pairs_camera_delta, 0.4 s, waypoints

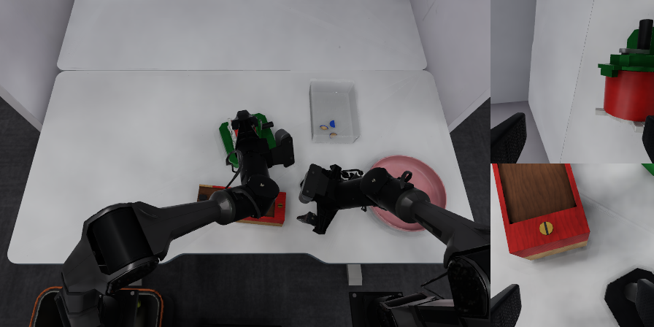R 150 92 823, -47 20 86, 33 -86 39, 86. L 3 -75 796, -10 -62 78, 17 76 63, 86. Camera 876, 0 -41 -91

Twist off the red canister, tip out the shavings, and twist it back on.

R: position x=+0 y=+0 z=+0 rotation rx=+0.1 ry=+0.0 rz=+0.0 grip=+1 | L: position x=+2 y=-2 z=-2 rotation rx=+0.0 ry=-0.1 rz=+0.6 grip=+1
